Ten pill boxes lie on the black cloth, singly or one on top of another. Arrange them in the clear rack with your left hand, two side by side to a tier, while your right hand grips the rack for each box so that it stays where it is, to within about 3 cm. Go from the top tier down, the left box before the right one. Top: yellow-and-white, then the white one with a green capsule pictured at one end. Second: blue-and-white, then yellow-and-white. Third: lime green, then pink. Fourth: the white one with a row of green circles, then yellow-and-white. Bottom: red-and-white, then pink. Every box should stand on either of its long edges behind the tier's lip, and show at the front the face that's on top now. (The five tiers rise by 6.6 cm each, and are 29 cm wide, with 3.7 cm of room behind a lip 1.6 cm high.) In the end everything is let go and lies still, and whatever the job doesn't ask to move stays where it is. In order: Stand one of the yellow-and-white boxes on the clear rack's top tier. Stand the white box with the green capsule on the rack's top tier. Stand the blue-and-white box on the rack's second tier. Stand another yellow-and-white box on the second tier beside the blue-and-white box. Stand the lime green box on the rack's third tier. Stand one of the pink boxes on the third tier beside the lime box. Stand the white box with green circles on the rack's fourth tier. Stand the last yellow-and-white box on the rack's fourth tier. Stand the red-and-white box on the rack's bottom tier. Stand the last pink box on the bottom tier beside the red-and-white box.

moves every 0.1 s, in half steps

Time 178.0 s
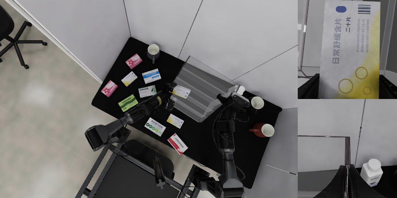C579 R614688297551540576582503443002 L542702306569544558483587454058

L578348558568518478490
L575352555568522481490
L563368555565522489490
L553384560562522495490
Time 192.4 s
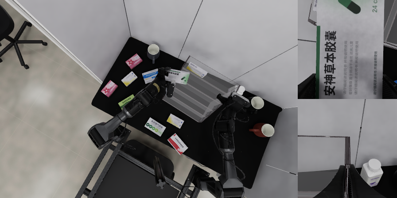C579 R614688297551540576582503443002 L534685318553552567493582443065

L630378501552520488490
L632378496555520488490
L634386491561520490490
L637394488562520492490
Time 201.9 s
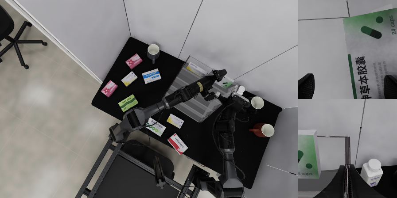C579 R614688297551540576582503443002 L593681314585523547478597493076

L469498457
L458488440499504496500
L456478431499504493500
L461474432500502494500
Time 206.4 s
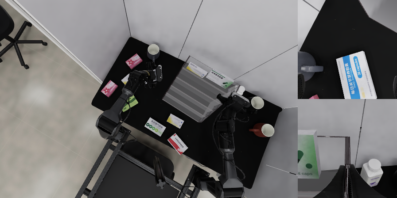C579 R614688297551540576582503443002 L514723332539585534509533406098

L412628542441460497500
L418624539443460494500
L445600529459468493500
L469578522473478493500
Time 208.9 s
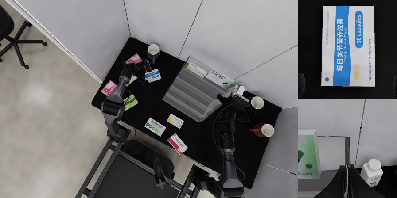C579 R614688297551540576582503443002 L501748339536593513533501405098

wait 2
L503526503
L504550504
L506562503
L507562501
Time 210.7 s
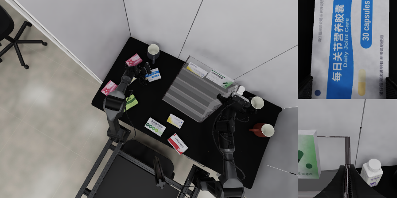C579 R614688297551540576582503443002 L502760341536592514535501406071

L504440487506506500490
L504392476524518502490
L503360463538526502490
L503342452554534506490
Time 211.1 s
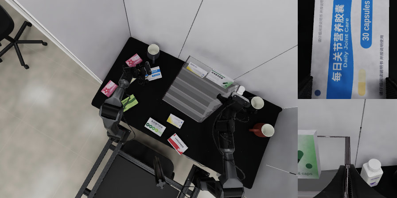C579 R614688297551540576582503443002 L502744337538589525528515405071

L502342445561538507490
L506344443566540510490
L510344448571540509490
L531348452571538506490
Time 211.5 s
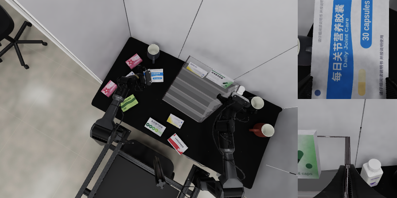C579 R614688297551540576582503443002 L504718328543577546505549413071

L547352454571538503490
L577368458568538497490
L595380462565538495490
L619398472566540493490
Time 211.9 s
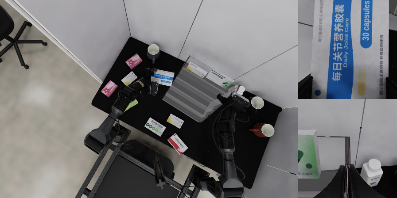C579 R614688297551540576582503443002 L517700320557557559489577437071

L633408478572542493490
L643418485581540493490
L647430492583538493490
L640446499581534496490
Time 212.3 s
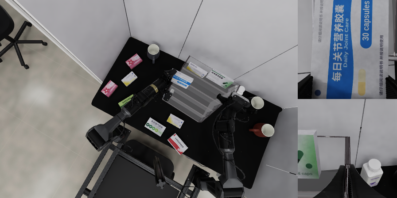C579 R614688297551540576582503443002 L540691318572530562480595477071

L633460503576530498490
L599472509557520497490
L569480510540514497490
L538484510524508496490
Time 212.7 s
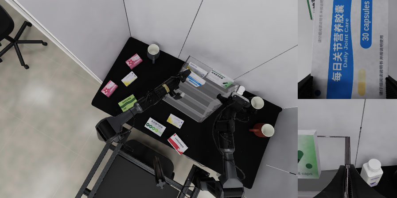C579 R614688297551540576582503443002 L555691321579515560478597506071

L524486507514504494490
L514484503509502494490
L508480500506502494490
L506478497504502493490
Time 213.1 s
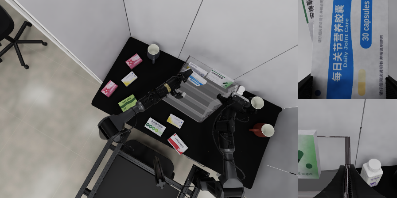C579 R614688297551540576582503443002 L557693322579513559477597509071

L506476497503502494490
L504478499503502494490
L504480499504502496490
L503482497
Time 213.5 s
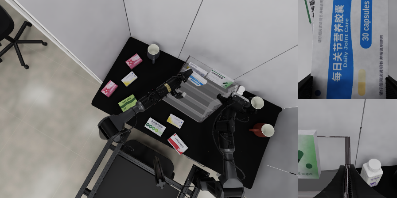C579 R614688297551540576582503443002 L557692322580512559478597509071

L503482497
L501482499
L501482499
L503482500
L503482497
L501482499
L503482500
L503482497
L501482499
L503482500
L501482499
L501482499
L503482500
L501482499
L501482499
L503482500
L504482499
L501482499
L501490504501500493504
L501498510500498492500
L503510508499498493500
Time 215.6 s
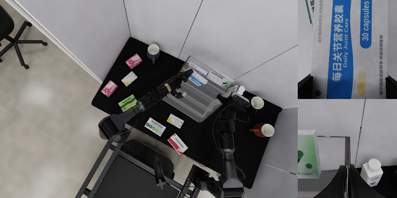C579 R614688297551540576582503443002 L558692322580511559480597509071

L503524506
L499530501494500500500
L496530496490500504500
L497522494490500504500
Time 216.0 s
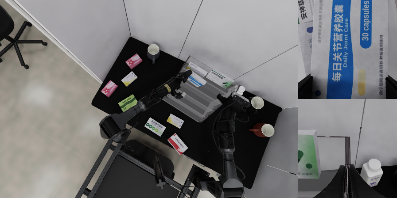C579 R614688297551540576582503443002 L558697322579514559479598505071

L497516494493500504500
L499504496497502503517
L500492497499500499517
L494486491500500500510
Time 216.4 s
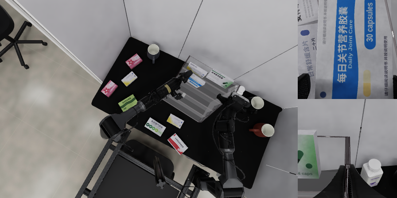C579 R614688297551540576582503443002 L558699321580516558478598503086

L487482487
L479482484
L473484481
L466484474
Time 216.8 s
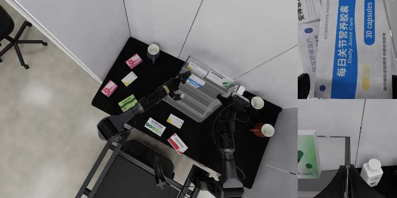C579 R614688297551540576582503443002 L555698320579517559477597503086

L461484472
L453482467
L452482466
L466486474
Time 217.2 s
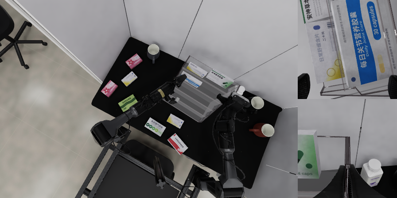C579 R614688297551540576582503443002 L548696315579516559478597503087

L482490487
L492494494
L493496496
L494494497
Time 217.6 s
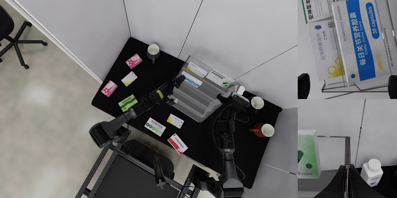C579 R614688297551540576582503443002 L547696314579516559478597503087

L494494497
L494492497
L494492497
L494492497
L494492497
L494492497
L496494499
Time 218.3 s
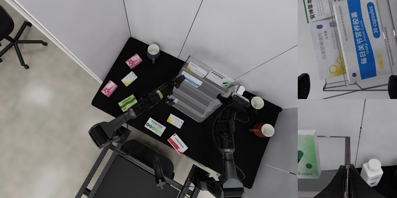C579 R614688297551540576582503443002 L547695313579516559478597503087

hold
hold
hold
L479506504490494499495
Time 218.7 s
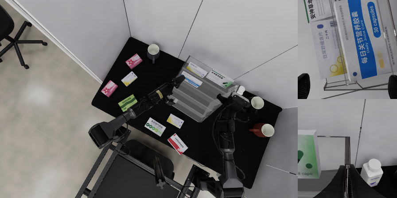C579 R614688297551540576582503443002 L546695314579516559478597503086

L459514507480488500495
L415536522459472498500
L382554535441460494500
L363570540429450488500
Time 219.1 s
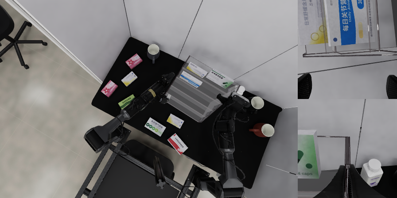C579 R614688297551540576582503443002 L532699318569529566480596478082

L358578539425446484500
L360586532427446483500
L361590528428446481500
L364594519428448481500
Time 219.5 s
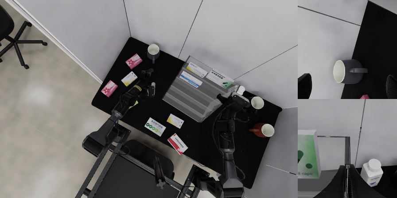C579 R614688297551540576582503443002 L507712324549553570502579439082

L366596515428450481500
L370594511429450477500
L374596509428452476500
L378598508428452470500
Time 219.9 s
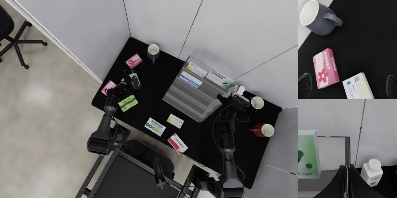C579 R614688297551540576582503443002 L484726327536574558533548419082

L381592505431452467500
L394586507439452464500
L404586505444452463500
L441572508461466472500
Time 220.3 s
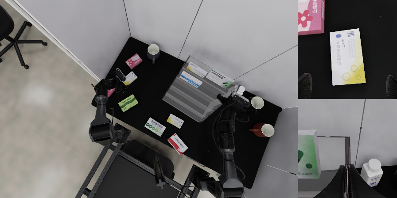C579 R614688297551540576582503443002 L464741328535585540562512422082

L473558510475478480500
L500540511489490489500
L510532513494496491500
L510520513
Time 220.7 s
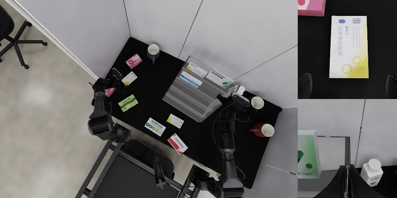C579 R614688297551540576582503443002 L462747329537586535568501426082

L507514510
L506508506
L506506506
L506506506
L506506506
L506506506
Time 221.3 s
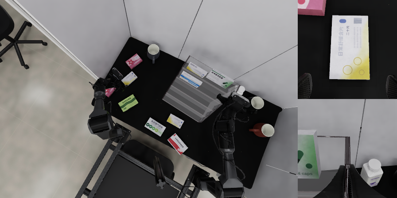C579 R614688297551540576582503443002 L462748330538586535568500427082

L506506506
L504504504
L504502501
hold
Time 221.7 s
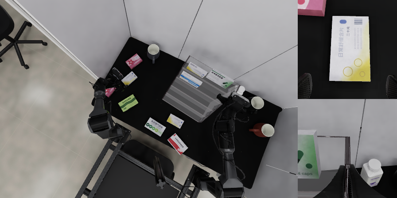C579 R614688297551540576582503443002 L462748330538585535568500427082

hold
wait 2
L511524506
L518548513500500503500
L520560514
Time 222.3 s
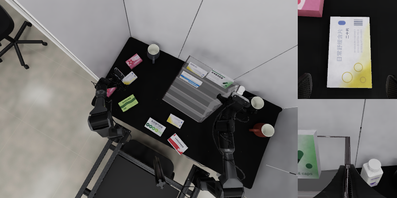C579 R614688297551540576582503443002 L464753331538585535568500426082

L517558514
L511546511
L508538509
L506522503501500499464
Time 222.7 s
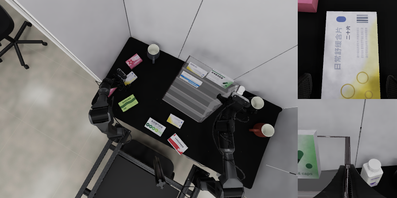C579 R614688297551540576582503443002 L466760334537586536568501427075

L503510500500500500464
L501504499499500499479
L500502497499500499489
L500502497499500499489
